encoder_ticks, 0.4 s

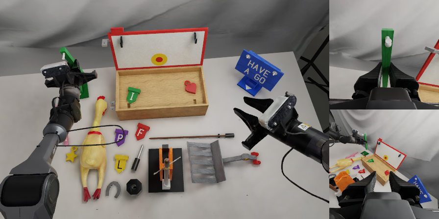R joints -4 70 -58 63 42 -85, 350 -187 338, 73 55 -40, 65 -74 17, 31. L joints -2 125 -85 -13 -20 4, 622 292 191, 97 4 -24, 7 -99 12, 16. Camera 94 30 899, 43 -4 -90, -9 -100 0
2004,2846,1393,2762,2529,1081,31,2024,3467,1080,1895,1817,2098,16

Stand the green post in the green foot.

2004,2848,1391,2759,2521,1086,32,2054,3501,1052,1819,1813,2232,0
